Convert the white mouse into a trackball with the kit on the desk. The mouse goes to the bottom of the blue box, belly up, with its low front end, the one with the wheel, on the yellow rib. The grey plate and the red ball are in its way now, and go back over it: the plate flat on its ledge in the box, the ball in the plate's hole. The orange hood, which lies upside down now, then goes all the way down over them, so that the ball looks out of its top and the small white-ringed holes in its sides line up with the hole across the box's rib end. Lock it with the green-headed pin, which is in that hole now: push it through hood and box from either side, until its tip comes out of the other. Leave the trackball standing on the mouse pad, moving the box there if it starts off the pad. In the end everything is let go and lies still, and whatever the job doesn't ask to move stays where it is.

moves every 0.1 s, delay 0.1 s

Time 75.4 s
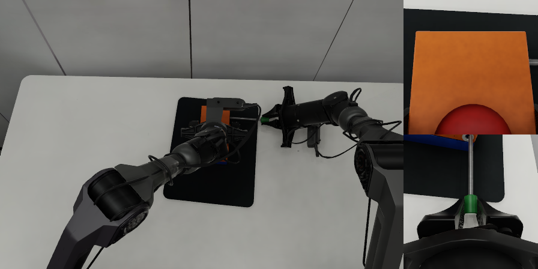C564 R540731374440575526508473596015 L504723364505581558600498495077

R491504499
R490505498
R490505497
R490506496
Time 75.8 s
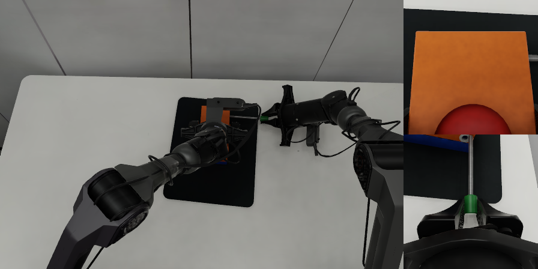C564 R540731375440575527508472596015 L504723364505581558600498495077

R490506495
R490505495
R490505495
R490505495
R490505495
R491504495
R491503495
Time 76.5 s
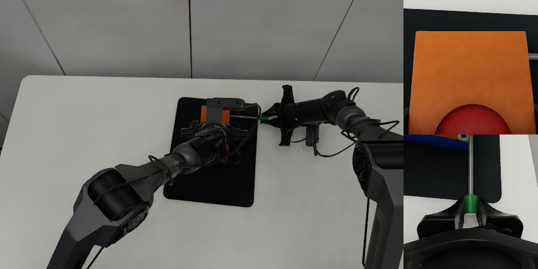C564 R540732375441576528509472596015 L504723364505581558600498495077

R492502495
R492502495
R492501495
R492501495
R492501495
R492501495
R492501495
R492501495
R492501495
R492501495
R497501495
R502501495
R505501495
R509501495
R510501495
R511501495
R511500496
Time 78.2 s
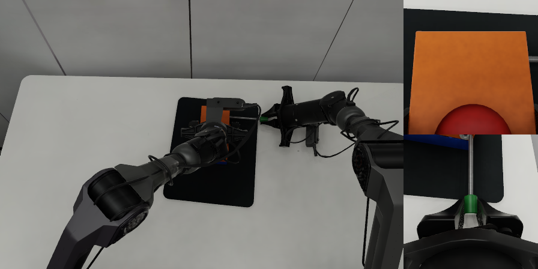C564 R540732375440576526508473596015 L504723364505581558600498495077

R511500497
R511499498
R511499498
R511500498
R511500498
